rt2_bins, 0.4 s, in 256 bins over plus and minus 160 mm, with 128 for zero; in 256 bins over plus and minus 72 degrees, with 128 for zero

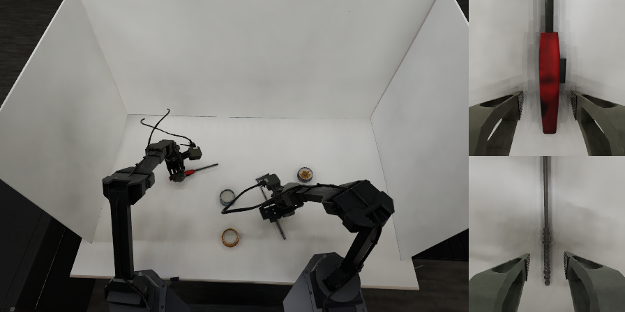R 242 -175 52, 0 1 -100, 25 -97 -1, 37. L 478 197 15, 0 0 -100, -97 -24 0, 48. Camera -104 -4 1067, 52 -3 -85, -9 -100 -2

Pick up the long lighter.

0 128 128 128 128 128 128 122 128 128 128 128 128 128 94
